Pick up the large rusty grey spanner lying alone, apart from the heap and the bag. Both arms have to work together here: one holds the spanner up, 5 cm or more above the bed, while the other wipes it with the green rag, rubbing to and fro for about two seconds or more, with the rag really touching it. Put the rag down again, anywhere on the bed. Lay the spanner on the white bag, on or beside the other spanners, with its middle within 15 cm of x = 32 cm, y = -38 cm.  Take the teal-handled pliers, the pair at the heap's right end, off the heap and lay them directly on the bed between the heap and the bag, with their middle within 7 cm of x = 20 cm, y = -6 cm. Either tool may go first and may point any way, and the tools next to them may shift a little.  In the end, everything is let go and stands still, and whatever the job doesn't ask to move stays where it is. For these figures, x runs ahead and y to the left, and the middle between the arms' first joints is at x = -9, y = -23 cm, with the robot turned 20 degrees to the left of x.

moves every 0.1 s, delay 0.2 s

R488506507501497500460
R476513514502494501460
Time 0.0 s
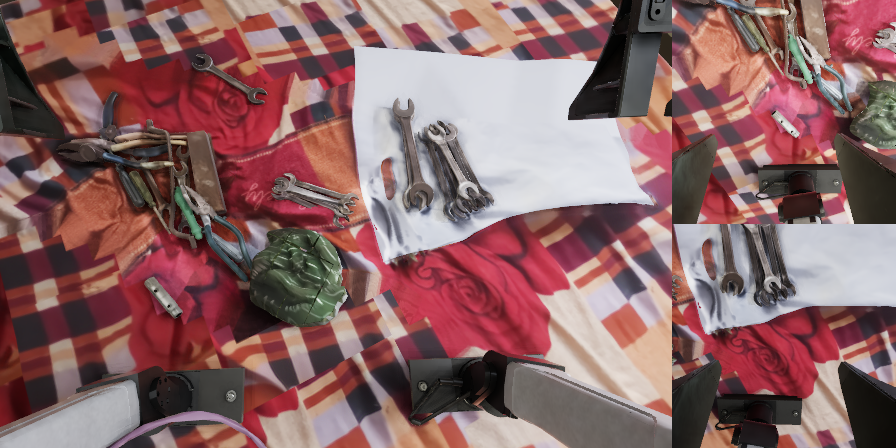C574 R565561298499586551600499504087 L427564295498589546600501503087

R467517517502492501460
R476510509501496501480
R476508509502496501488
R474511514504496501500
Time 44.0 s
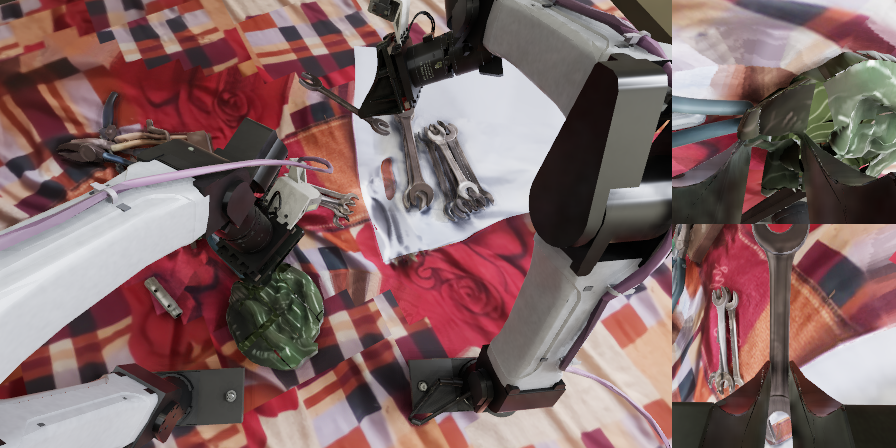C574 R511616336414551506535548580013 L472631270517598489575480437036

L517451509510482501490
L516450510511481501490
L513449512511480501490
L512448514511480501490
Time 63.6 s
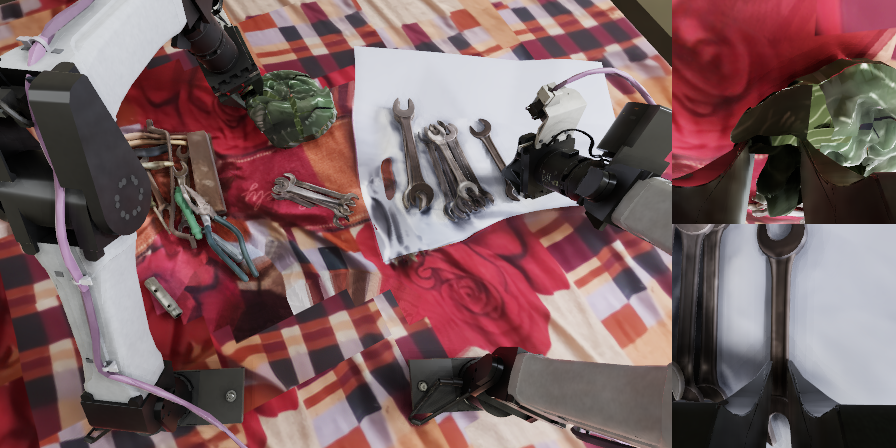C574 R578633316480570568595496532012 L465629350513596526589478539031

R507500499500502498500 L497501498
R507487499500502498500 L496488494
R507475499500503498500 L494474490
R508463498501503498500 L493465482500499501500
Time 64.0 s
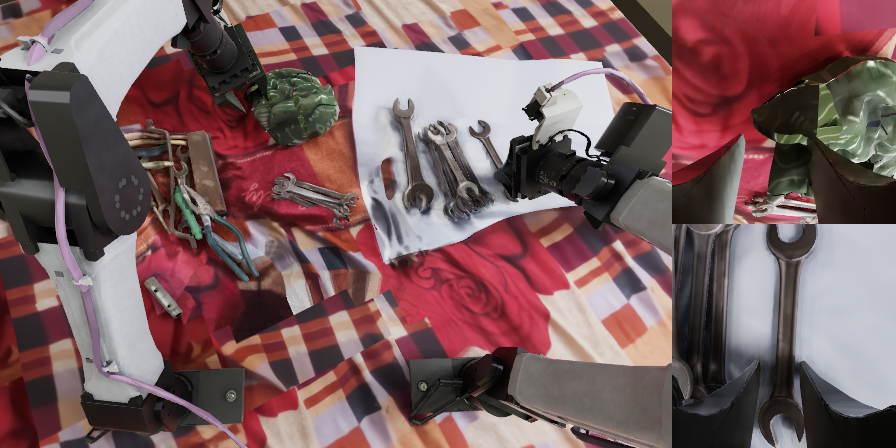C574 R576633316478571567594497534029 L465629350513596526589478539046

R509453503505502498500 L492455481504498502500
R510444510510501498500 L491455473506495504500
R510435518516499497500 L490464462504492507500
R509435523519498497500 L491478466502491508500
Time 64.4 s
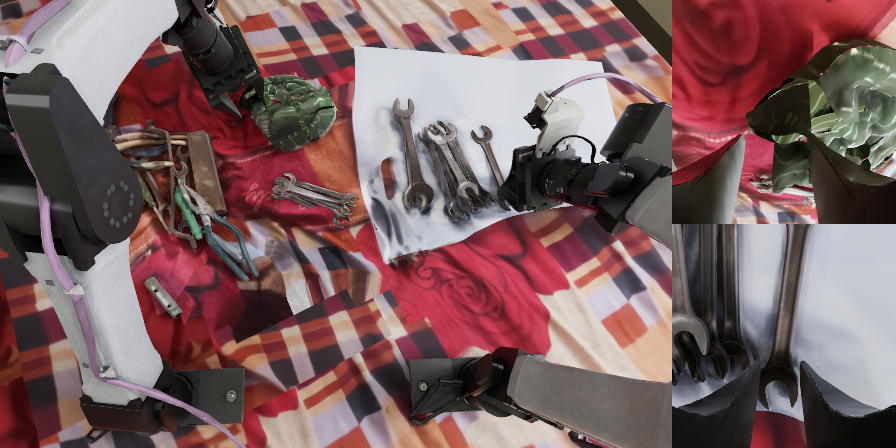C574 R577632307480580556595503530029 L464624344512597522589480540046

R507437522518497498500 L491489465501490509484
R505440519517496499500 L494494461501489510484
R504438518517496498500 L494494455500488511490
R503435518518495498500 L493492457502487511500
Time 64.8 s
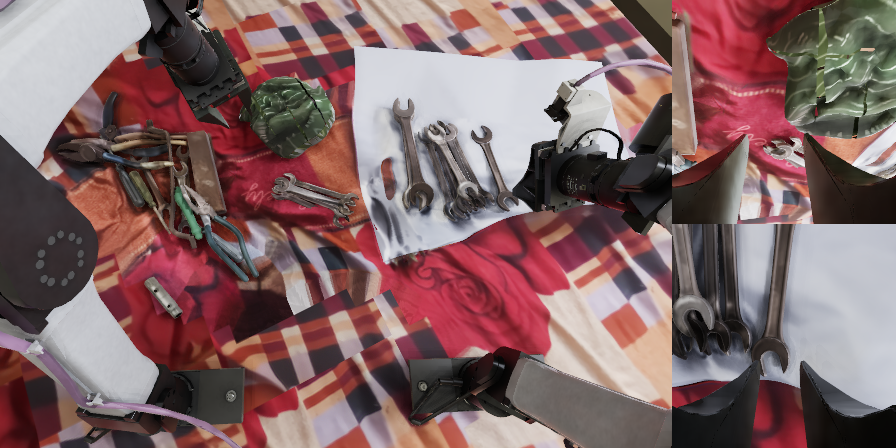C574 R579624304482581556596502528029 L461618332504597523587485546036

R503434518519495499500 L491494458503487512500
R503436518519495499500 L490498459503487512500
R500445520519495499500 L489504460503487512500
R498452523519495499500 L489509462503486512500
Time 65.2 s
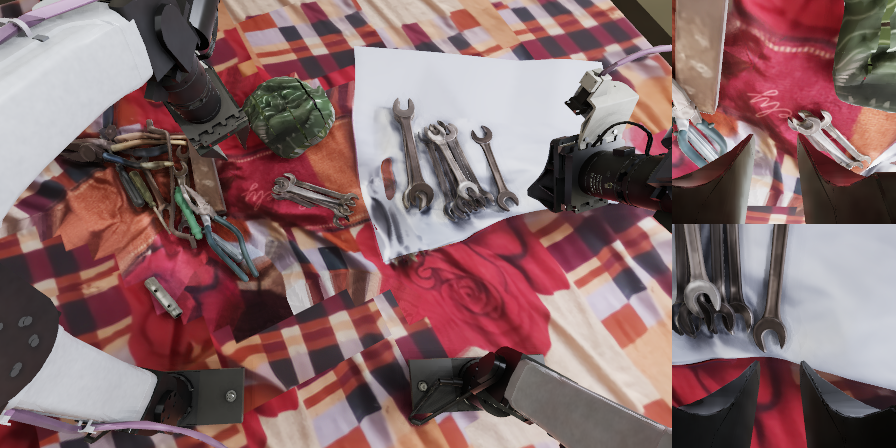C574 R581617302483582555596502527029 L460617317492597521584495555031

R497458522517495500500 L488511464502487512500
R497459522517495500500 L490507476503489509500
R497459523517495500500 L491507482503491508500
R497459523517495500500 L491507484504492507500
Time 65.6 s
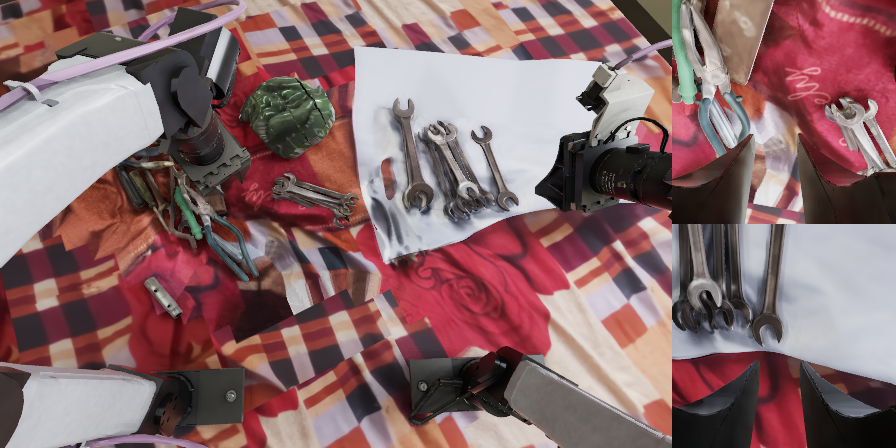C574 R581614301483581556596501528029 L459620305482596519579503562031

R496465520515496500500 L492509482503493507500
R495477513510496501500 L493507484503493506500
R495490506505497503500 L493505487503494506500
R496497503502498502500 L493503489503495505500
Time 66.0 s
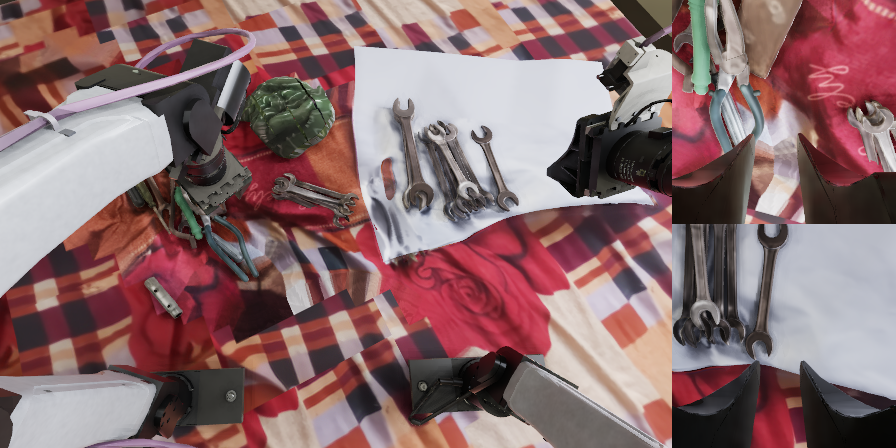C574 R582605306483574565595495530029 L457624299474595517573508567031

R498500501 L494503491503496505500
L494503491503496505500
L494503491503497505500
L494503490503497504500
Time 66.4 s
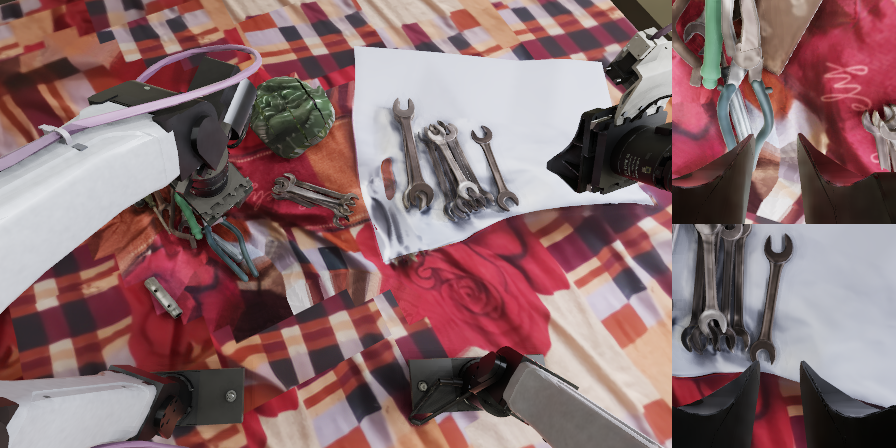C574 R581604307480572567595496532029 L456626296471594516571510570031

L495500493504497504500
L495499495503498503500
L495498497503499503500
L495498497503499503500
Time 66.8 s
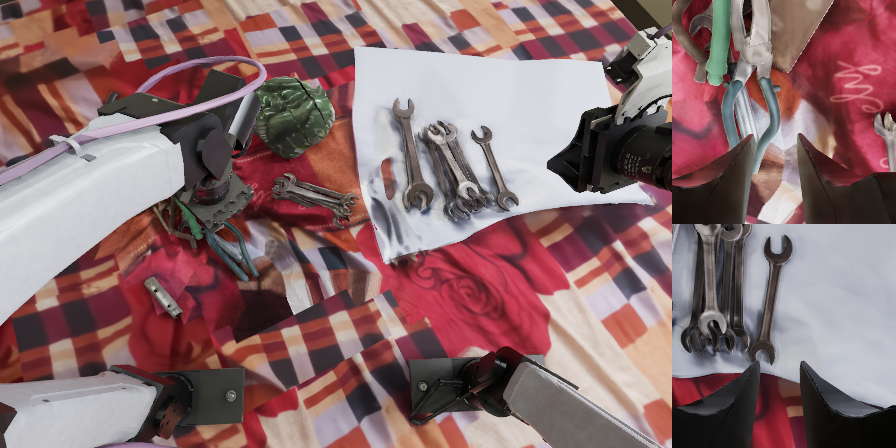C574 R581604307480571567595496532029 L456628294469594516569511572031

L495498497503499503500
L495498497503499502500
L496498498
L498499499
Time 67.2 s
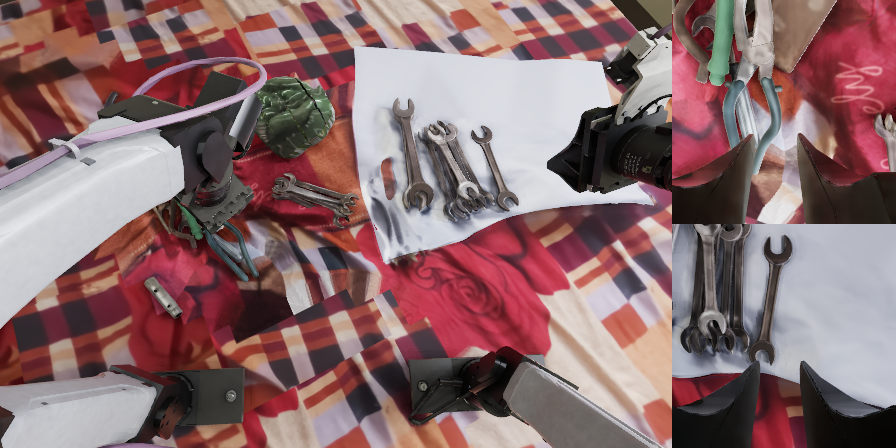C574 R581603307480571567595496532029 L456628294468593517568511572031

hold
hold
hold
hold
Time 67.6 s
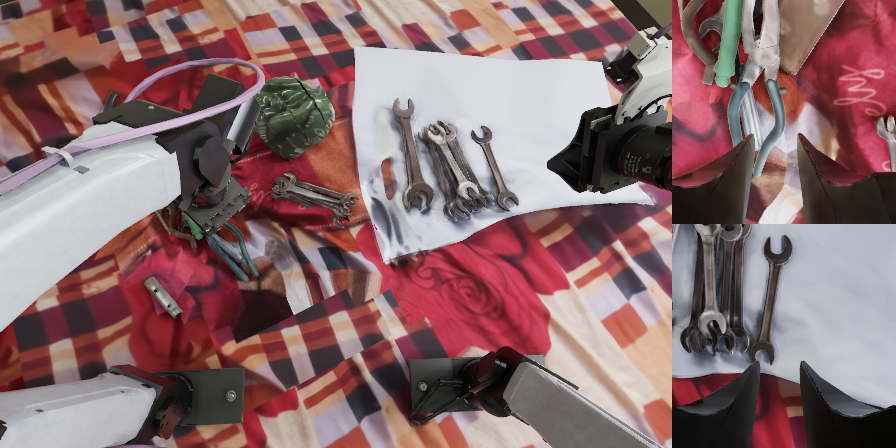C574 R581603307480571567595496532029 L455627293466592518568511573031

L501510498496499497500
L501520496493498493500
L502527493491498491500
L501533490488498491500
L501530490489499493500
